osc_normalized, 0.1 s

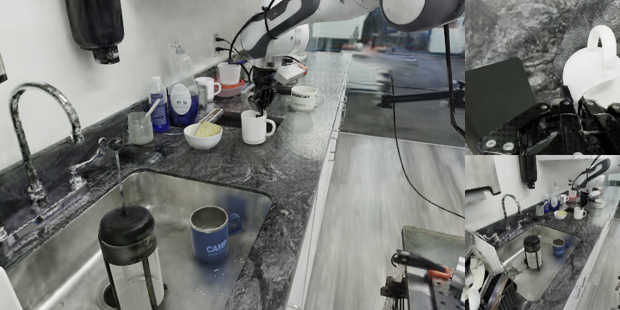R 627 -454 224, 8 -5 -99, 26 96 -3, 7. Camera 339 523 601, 33 -83 -45, -93 -37 0

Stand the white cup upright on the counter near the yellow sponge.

[-0.003, -0.001, 0.002, 0.000, 0.000, 0.000, 1.00]
